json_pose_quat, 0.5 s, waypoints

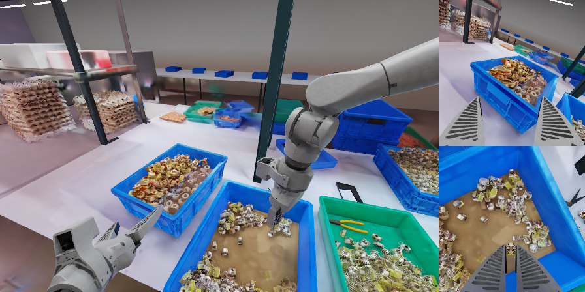R 240 -142 108, 5 6 -100, 66 -75 -1, 19. L 212 261 165, 92 0 -38, 13 -94 32, 119. Base. Camera -119 26 594, 87 0 -50, 0 -100 0
{"right": {"position": [0.240, -0.142, 0.108], "rotation": [0.017, -0.934, -0.355, -0.033], "gripper": 0.019}, "left": {"position": [0.212, 0.261, 0.165], "rotation": [0.098, 0.818, 0.146, 0.548], "gripper": 0.119}, "base": [0.000, 0.000, 0.000]}

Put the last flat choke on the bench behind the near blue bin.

{"right": {"position": [0.286, -0.200, 0.154], "rotation": [0.014, -0.882, -0.470, -0.031], "gripper": 0.005}, "base": [0.000, 0.000, -0.001]}
